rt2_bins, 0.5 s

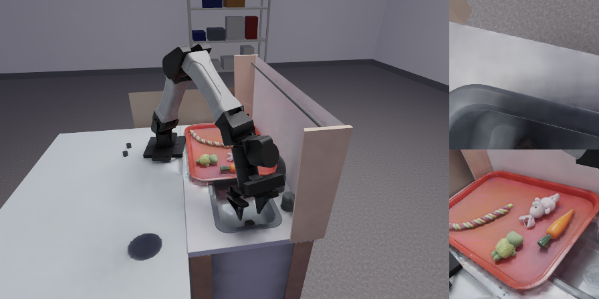R 279 -357 -7, 18 -37 -91, -93 -36 -4, 54. Camera 193 -913 524, 3 86 -51, 100 -4 0

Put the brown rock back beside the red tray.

0 131 124 114 124 126 127 67
